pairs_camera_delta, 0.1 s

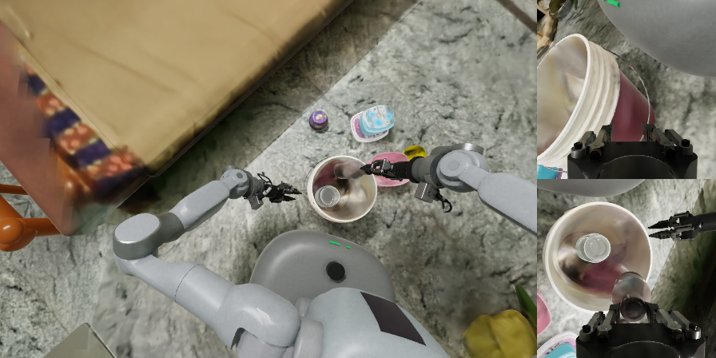R 315 -29 895, -40 -3 92, -87 -30 -39, 33. L 110 67 1096, 76 17 63, -60 56 57, 39. Camera 1305, -1 -12 -99

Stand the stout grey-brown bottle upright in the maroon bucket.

R: position x=-3 y=-1 z=+2 rotation rx=-3.0 ry=+9.1 rz=-1.8 grip=-33 | L: position x=+4 y=+4 z=+25 rotation rx=+8.6 ry=-1.3 rz=+2.5 grip=-3
